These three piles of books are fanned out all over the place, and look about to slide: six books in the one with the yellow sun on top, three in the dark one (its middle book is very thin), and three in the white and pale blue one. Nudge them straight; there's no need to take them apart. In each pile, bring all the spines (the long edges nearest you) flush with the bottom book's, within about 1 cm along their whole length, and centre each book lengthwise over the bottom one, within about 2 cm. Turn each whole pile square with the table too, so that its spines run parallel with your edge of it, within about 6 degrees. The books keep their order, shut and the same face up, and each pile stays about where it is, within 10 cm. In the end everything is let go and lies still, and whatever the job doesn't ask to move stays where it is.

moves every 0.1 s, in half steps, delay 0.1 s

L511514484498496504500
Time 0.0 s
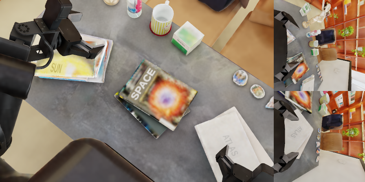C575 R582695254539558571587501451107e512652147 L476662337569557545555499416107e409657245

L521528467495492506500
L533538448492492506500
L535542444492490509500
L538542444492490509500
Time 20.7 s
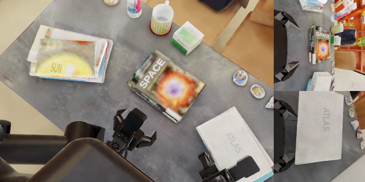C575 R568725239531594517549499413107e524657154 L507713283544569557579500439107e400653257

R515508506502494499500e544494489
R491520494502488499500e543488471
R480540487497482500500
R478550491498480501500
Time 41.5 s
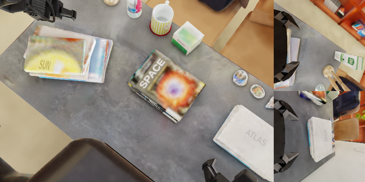C575 R575713240550573547570497429107e520648138 L431713378503595530599500489107e390614306

L500528483
L498504474
L491500464
L485502464
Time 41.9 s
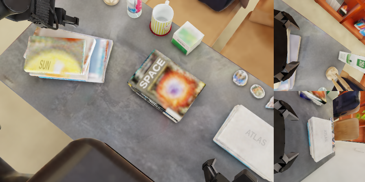C575 R575713240550573547570497429107e520648138 L432718375504595530600499490107e390617304

L486502461
L486506458
L488508454
L488510454
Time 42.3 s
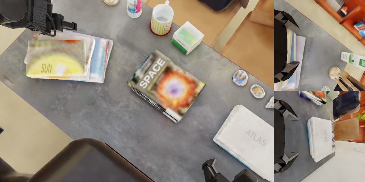C575 R575713240550573547570497429107e520648138 L431718368504595531600499490107e385613302

L489510451
L489512451
L486504488496506491500
L484496522493510480500
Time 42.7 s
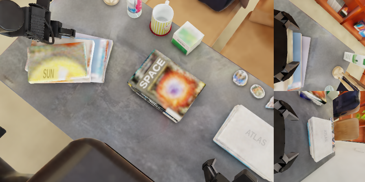C575 R575713240550573547570497429107e520648138 L431718363506595531599497490107e383609302

L473486530493508473500
L475478526495508466500
L467480512493510468500
L465486503492510469500
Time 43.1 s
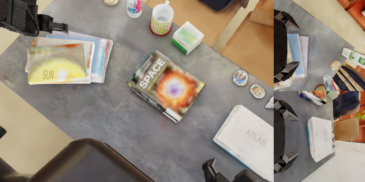C575 R575713240550573547570497429107e520648138 L429715366531592524595473483107e382605302

L468486504492508469500
L468488504492508469500
L474486505492506466500
L476486505491506464500
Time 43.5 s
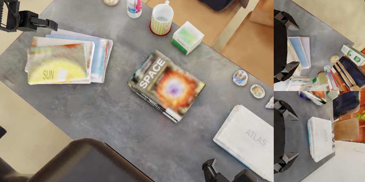C575 R575713240550573547570497429107e520648138 L423712366557581513581446478107e382607302

L481488484493504470500
L486490468495502474500
L482500439496504488500
L477510425
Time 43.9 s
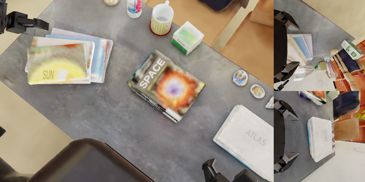C575 R575713240550573547570497429107e520648138 L422709362572569510569431478107e383609301

L480510423496502505500
L479514418496502505500
L481512414496502505500
L480512420495504506500
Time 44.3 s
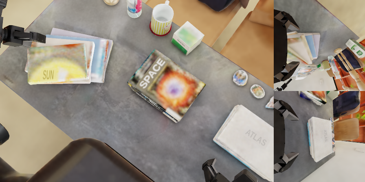C575 R575713240550573547570497429107e520648138 L420710347572568511569430478107e380597302

L485512429496504505500
L492510436
L511506454e511482514
L530504477e511488512
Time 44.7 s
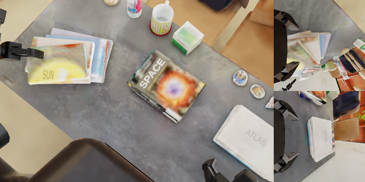C575 R575713240550573547570497429107e520648138 L420711335572569509569431479107e381592304

L541500492
L543500491
L552496493
L556494495
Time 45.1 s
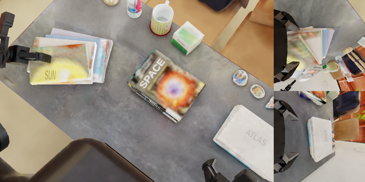C575 R575713240550573547570497429107e520648138 L427712334570571508571433479107e382590306

L523486478503500498500
L489478461
L472486436504502505500
L477498425506500508500
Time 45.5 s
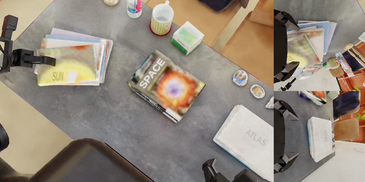C575 R575713240550573547570497429107e520648138 L429709329571569511570432477107e384587307

L485500416505500506500
L489500441
L488500444502500503500
L489500438506498505500
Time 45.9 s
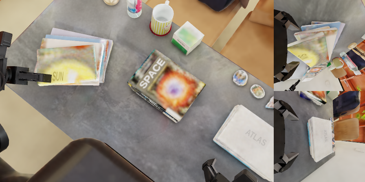C575 R575713240550573547570497429107e520648138 L427709316569571514572436474107e384585307

L486502418503498508500
L490500443
L499506461505494516500
L509510468510490530500
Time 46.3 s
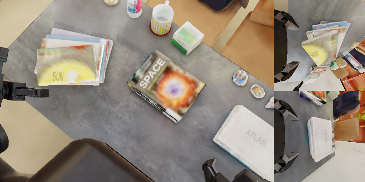C575 R575713240550573547570497429107e520648138 L425710306562576519578443473107e383586306

L521508467507486532500
L522508479507486532500
L526506491507486532500
L528508494507486532500
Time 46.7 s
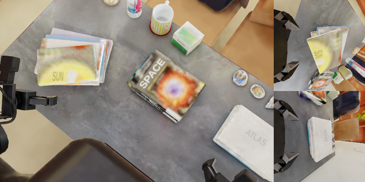C575 R575713240550573547570497429107e520648138 L428712301542587528590464478107e382588305

L529506496506488528500
L527504500507488522500
L522504503506490518500
L517502502503494508500
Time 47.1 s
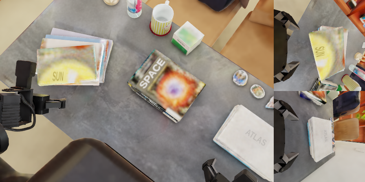C575 R575713240550573547570497429107e520648138 L431713300520592534598485485107e378594301

L515500504502496506500
L510502503504496512500
L517502502504494512500
L517502502504494512500
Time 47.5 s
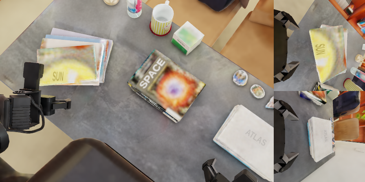C575 R575713240550573547570497429107e520648138 L433714300510593536599494488107e376599297

L516502505504494509500
L512500506504496505500
L506500505
L504498505
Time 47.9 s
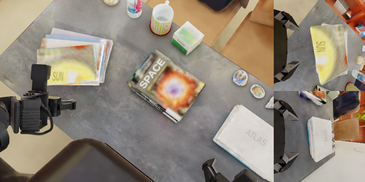C575 R575713240550573547570497429107e520648138 L435715299504593537600500491107e375605293

L501500504
L501500504
L501498504
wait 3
L504500519
L507500537
L507498547
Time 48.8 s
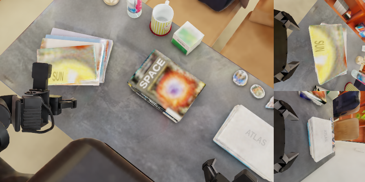C575 R575713240550573547570497429107e520648138 L435715302503593537600500491107e375605294

L505498541
L502500536
L499500536
L496500538
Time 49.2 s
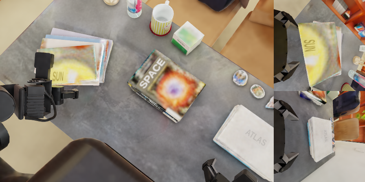C575 R575713240550573547570497429107e520648138 L436715309504593538600500491107e376603296

L496498538
L497498537
L502498536
L500502503
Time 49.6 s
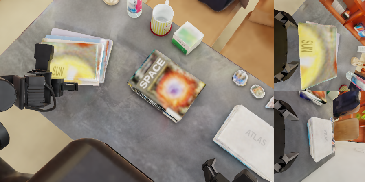C575 R575713240550573547570497429107e520648138 L436715316503593538600500491107e377601298

L496506468
L492530449
L489548451
L490562473
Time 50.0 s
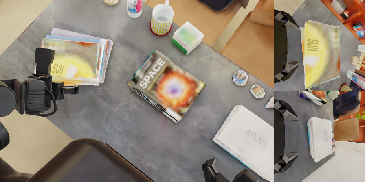C575 R575713240550573547570497429107e520648138 L436717312504592539599500490107e376604295

L493568490
L501542514
L504514529
L507500540
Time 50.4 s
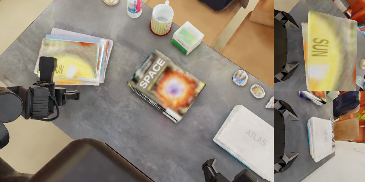C575 R575713240550573547570497429107e520648138 L434727311503593538600500491107e375613289

L504500542
L505498546
L505496551
L504472519
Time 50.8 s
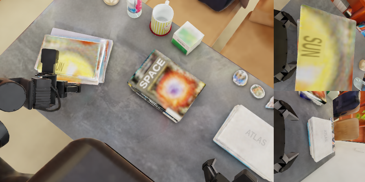C575 R575713240550573547570497429107e520648138 L435728318503593537600500491107e376611292

L501448492502500499500
L498418484
L494400485496502501500
L496392498494504502500
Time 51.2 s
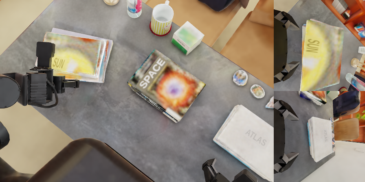C575 R575713240550573547570497429107e520648138 L436715318504593538600498492107e378600298

L496394505494506505500
L499436536492504506500e573384551
L506472565492504503500e544430522
L514488582493504500500
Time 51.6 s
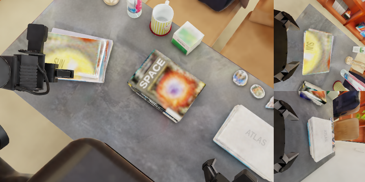C575 R575713240550573547570497429107e520648138 L436700321503595531600500491107e390576312

L512492583493500500500
L514494586496500501500
L514496582494500499500
L510498550
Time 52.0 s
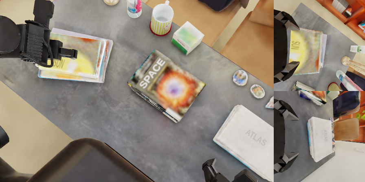C575 R575713240550573547570497429107e520648138 L438699337503597525599500490107e394571313

L506500548496500501500
L505504554491500502500
L510502577493498500500e510528513
L506504545493498500500e503522508
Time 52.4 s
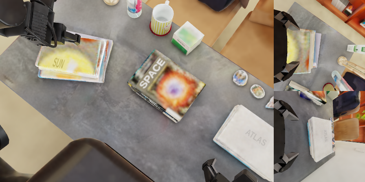C575 R575713240550573547570497429107e520648138 L440698348503598521599500489107e396573315

L503504545493498500500
L503506555491500502500
L506502575492500503500
L501506542494500502500
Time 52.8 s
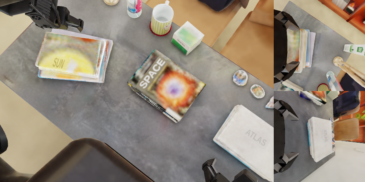C575 R575713240550573547570497429107e520648138 L442698360503599515600498490107e401575318

L501526534495500504500
L500546537491500502500
L502540536492502503500
L493556510496500505500
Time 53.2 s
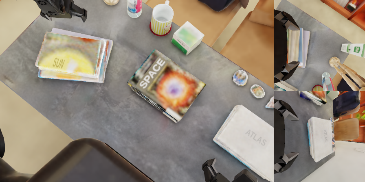C575 R575713240550573547570497429107e520648138 L443702369503599512600498490107e412578323

L495570496e528552511
L492566489
L493568490496500501500
L496570495
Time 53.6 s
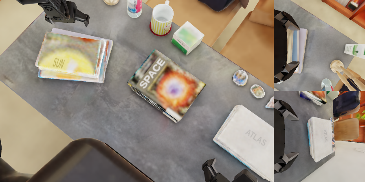C575 R575713240550573547570497429107e520648138 L443714370502599511600499491107e419587326

L494554492
L490528477
L493508468
L494498465e462494493
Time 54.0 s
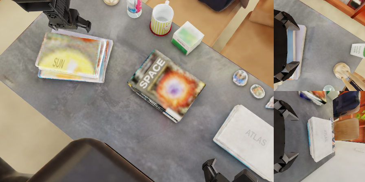C575 R575713240550573547570497429107e520648138 L443721368502599510600499490107e422592326

L493494468e461494491
L500494473
L500498470
L495500474
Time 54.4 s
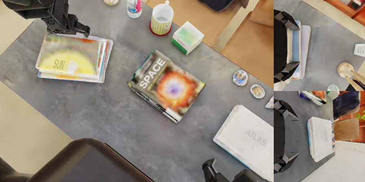C575 R575713240550573547570497429107e520648138 L442720363502599511600500490107e416590325

L494502479
L494502482
L494502482
L494502479
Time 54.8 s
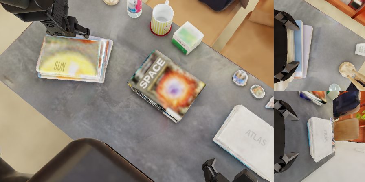C575 R575713240550573547570497429107e520648138 L442719361502599511600499490107e414589325

L493502478
L493502478
L493504480
L492504483
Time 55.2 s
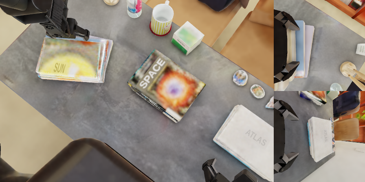C575 R575713240550573547570497429107e520648138 L442719359502599511600499490107e412589324

L492504486
L493504488
L493506488
L493506488
L493504488
L493504488
L494504489
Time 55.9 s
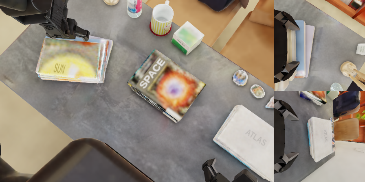C575 R575713240550573547570497429107e520648138 L442719359502599511600499490107e412589324

L493504490
L493504490
L493504488
L494502482
L496470495
L500436513501500502500
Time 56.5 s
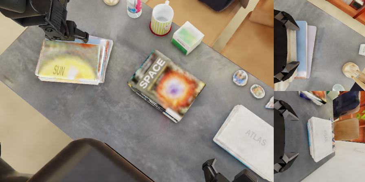C575 R575713240550573547570497429107e520648138 L441718356501600509600500490107e410588323

L506404518508500497500
L511386512511500494500
L513422478512498493500
L516460458517498492500
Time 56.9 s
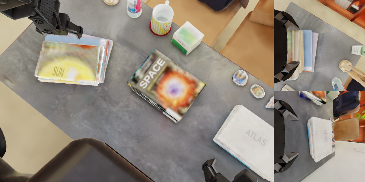C575 R575713240550573547570497429107e520648138 L439703354499599512599502489107e397584316

L513486440510498493500e375642381
L518488464508496491500e408636396
L525488497508492487500e459578441
L508490477508496494500
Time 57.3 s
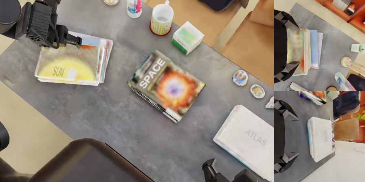C575 R575713240550573547570497429107e520648138 L440700345501598518599501489107e378600299

L496498448510498497500
L498502424509496496500
L497502452506496498500
L498500454506498498500
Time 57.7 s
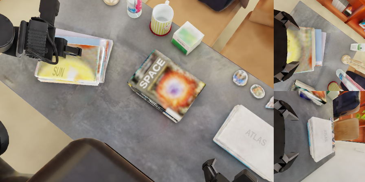C575 R575713240550573547570497429107e520648138 L441699335503597524599500489107e372609286

L495496446512498499500
L495500426510496497500
L495502454506496498500
L495506454504498499500
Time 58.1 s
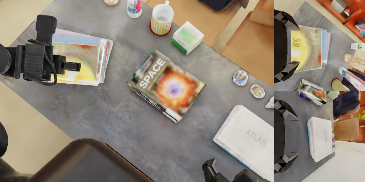C575 R575713240550573547570497429107e520648138 L441699324503595531599500490107e368613274

L494508445509498498500
L495512426508498497500e488514420
L494538452e499524446
L496564478502496499500
